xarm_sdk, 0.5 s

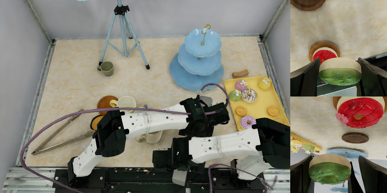R 117 -131 98, 39 -22 -89, 29 95 -11, 77. L 148 -146 110, 30 -18 -94, -29 -95 9, 64. Camera -172 9 979, 49 4 -87, 1 -100 -4
right.set_servo_cartesian([117.4, -131.3, 97.8, -173.0, 26.0, 166.2])
right.set_gripper_position(730)
left.set_servo_cartesian([147.7, -145.9, 109.7, 174.6, -20.0, -15.0])
left.set_gripper_position(608)

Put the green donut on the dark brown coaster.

right.set_servo_cartesian([89.7, -145.6, 90.2, -179.3, 23.8, 152.6])
right.set_gripper_position(687)
left.set_servo_cartesian([196.1, -152.8, 136.0, 173.1, -18.2, -10.8])
left.set_gripper_position(582)
